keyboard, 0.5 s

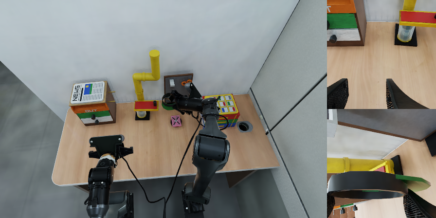R 20 738 535, -69 51 51, 52 84 -15, 79. L -218 724 311, -8 65 76, 99 0 10, 44. Camera 916, -2 83 55, 100 2 0

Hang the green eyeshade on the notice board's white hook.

R> d11 r3 w21 i6 q1 x5
